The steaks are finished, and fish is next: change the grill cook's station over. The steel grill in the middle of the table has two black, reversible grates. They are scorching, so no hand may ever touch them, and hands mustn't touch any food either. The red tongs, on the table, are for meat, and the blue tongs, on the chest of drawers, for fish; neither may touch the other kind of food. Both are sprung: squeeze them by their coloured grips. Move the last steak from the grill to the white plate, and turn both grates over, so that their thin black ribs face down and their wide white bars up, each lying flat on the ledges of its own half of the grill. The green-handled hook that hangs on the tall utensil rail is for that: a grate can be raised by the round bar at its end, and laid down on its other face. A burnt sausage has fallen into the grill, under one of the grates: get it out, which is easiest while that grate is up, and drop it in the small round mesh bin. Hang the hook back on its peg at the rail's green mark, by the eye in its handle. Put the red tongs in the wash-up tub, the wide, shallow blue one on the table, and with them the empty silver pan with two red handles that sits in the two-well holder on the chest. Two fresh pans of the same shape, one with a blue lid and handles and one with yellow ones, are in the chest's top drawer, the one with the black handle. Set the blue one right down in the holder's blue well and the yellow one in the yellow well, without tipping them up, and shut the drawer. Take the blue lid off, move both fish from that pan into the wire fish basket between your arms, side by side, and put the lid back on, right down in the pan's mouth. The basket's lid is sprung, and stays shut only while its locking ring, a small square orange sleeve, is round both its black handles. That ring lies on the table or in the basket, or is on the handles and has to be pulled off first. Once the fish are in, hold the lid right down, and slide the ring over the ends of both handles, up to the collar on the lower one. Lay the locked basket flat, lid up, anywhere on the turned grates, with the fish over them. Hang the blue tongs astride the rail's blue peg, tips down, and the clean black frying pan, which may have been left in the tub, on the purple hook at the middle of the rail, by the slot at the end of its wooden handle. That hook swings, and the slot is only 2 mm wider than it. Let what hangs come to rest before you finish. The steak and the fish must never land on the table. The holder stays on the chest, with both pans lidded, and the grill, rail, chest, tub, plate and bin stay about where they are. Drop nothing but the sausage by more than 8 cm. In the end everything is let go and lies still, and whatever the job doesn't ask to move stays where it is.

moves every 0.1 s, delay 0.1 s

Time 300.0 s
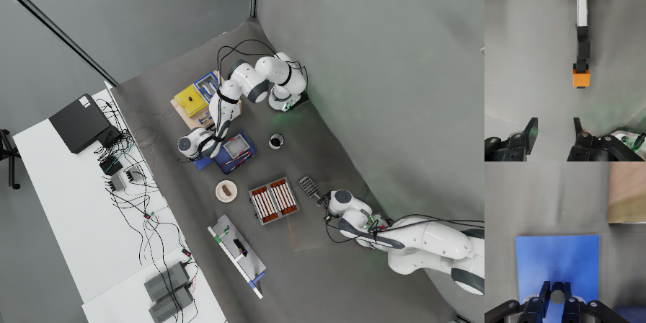C580 R426864319504600501578497562017e505738385 L632841225520593468580504560042e699702200

R497497501 L505522524505499499500
R497497501 L504520524505499499500
R498498501 L502517523505499499500
L501515522505499500500
L501514521505499500500
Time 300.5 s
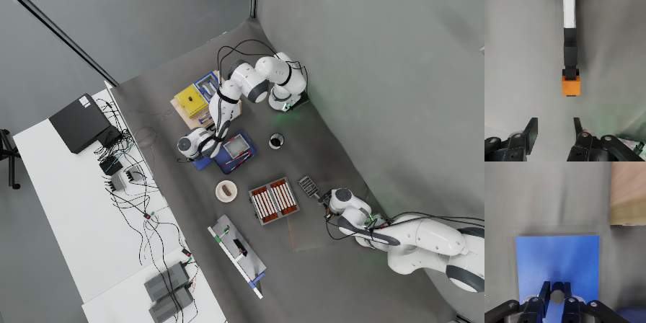C580 R425864319503600501578497562017e505738385 L635846227520593468580503560042e695702201

L501514521505499500500
L502514521505499499500
L500512520505499499500
L499510520505499499500
L497508519505499499500
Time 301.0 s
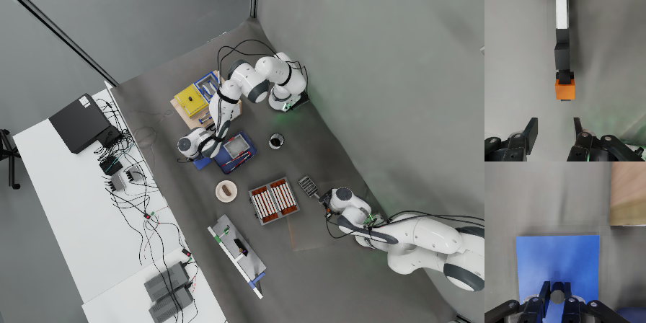C580 R425864320503600502578497562017e505738385 L636848228520593468580503559042e694702202

L497507519505499500500
L496506519505499500500
L496506519505499500500
L497506519505499500500
L497506518505499500500
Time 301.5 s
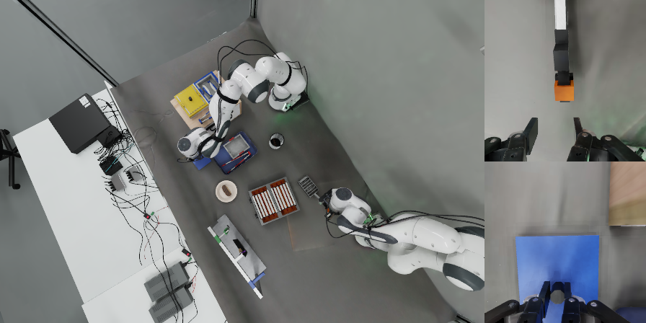C580 R425864320503600502578497562017e505738385 L636849228520593468580503559042e694702202

L497506518505499500500
L497506518505499499500
L497506518505499499500
L497505518505499499500
L497505518505499499500
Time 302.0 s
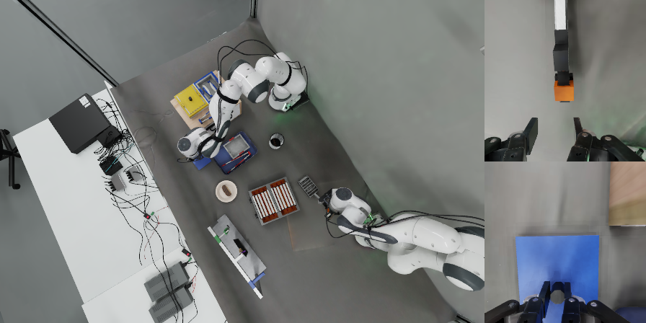C580 R425864320503600502578497562017e505738385 L636849228520593468580503559042e694702202

L497505518505499499500
L496505518505499499500
L496505518505499499500
L496505516504500499500
L496504515503500499500
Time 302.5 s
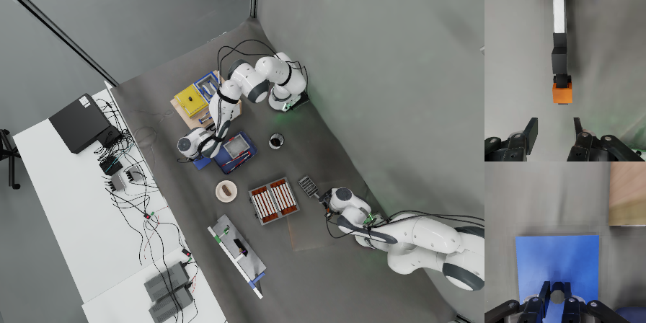C580 R425864320503600502578497562017e505738385 L636849229520593470580503560042e693702202

L496504514503500499500
L496503514503500500500
L495503514503500500500
L495503514503500500500
L496503514503499500500
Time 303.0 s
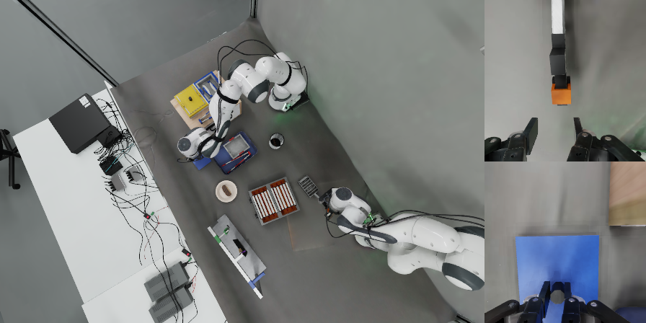C580 R425864320503600502578497562017e505738385 L636849229520593469580502560042e693702202

L496503513503499499500
L496503513503499499500
L496503513503499499500
L496503513503499499500
L496503513503499499500
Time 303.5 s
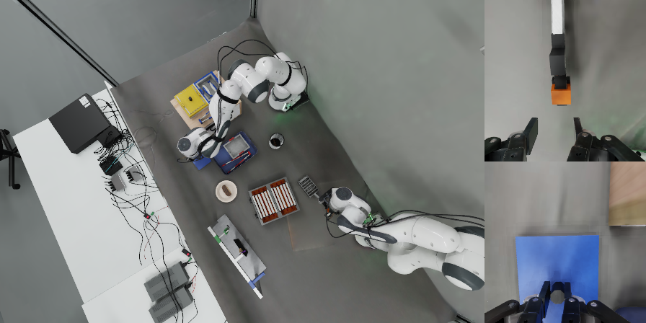C580 R425864320503600502578497562017e505738385 L636849230520593470580502560042e693702203

L496503512
L496502508
L498501505
L498500502
L499500501
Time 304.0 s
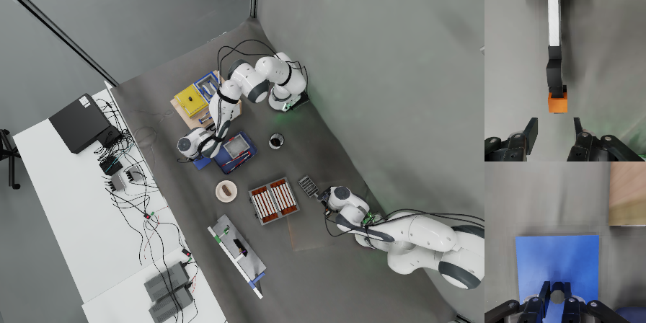C580 R425864320503600502578497562017e505738385 L635850232521594472579500561042e691702203

hold
hold
hold
hold
hold
